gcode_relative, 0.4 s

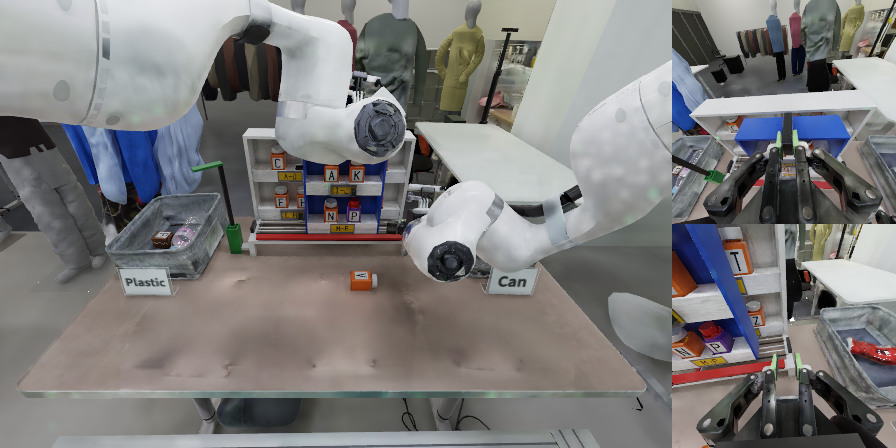R 590 -200 131, 91 -9 -41, -10 -100 0, 30. L 630 -26 343, 94 8 -34, 8 -100 0, 18. Camera -58 15 561, 83 -3 -55, -2 -100 2

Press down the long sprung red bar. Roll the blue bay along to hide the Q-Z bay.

T1 G91 G1 X-20.5 Y-31.6 Z39.6 A-0.5 B-1.7 C-0.5 S55.8
T2 G91 G1 X0.6 Y-52.0 Z0.0 A0.0 B0.0 C0.0 S0.0
